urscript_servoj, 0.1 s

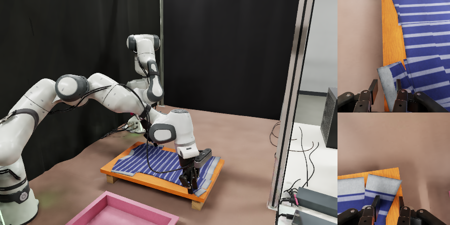R joints -117 -47 141 -90 27 135 26, 645 -162 100, 20 -3 -98, -17 -99 0, 34. L joints -35 2 -19 -151 74 156 -118, 302 169 100, 50 -4 -87, -7 -100 0, 34. Camera 948 -1052 768, -40 86 -32, 91 42 0
servoj([-2.0450, -0.8215, 2.4572, -1.5647, 0.4701, 2.3636, 0.4498]) # right
rq_move(157) # right
servoj([-0.6129, 0.0281, -0.3291, -2.6337, 1.2896, 2.7299, -2.0603]) # left
rq_move(155) # left

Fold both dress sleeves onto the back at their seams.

servoj([-2.0478, -0.8221, 2.4507, -1.5440, 0.4614, 2.3440, 0.4560]) # right
servoj([-0.6126, -0.0010, -0.3312, -2.6487, 1.2297, 2.7397, -2.0029]) # left
